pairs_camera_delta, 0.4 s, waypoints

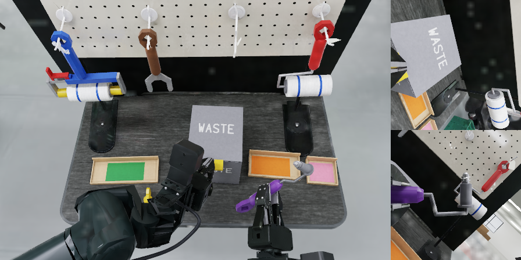R 162 139 738, 6 -89 45, 74 34 58, 22. L 28 81 750, 44 -36 82, 87 39 -30, 3. Camera 865, -5 -52 -85

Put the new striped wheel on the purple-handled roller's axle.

R: position x=+0 y=+0 z=+0 rotation rx=+0.1 ry=+0.0 rz=+0.0 grip=-22 | L: position x=-34 y=+42 z=+23 rotation rx=-9.1 ry=-6.0 rz=-1.6 grip=+63
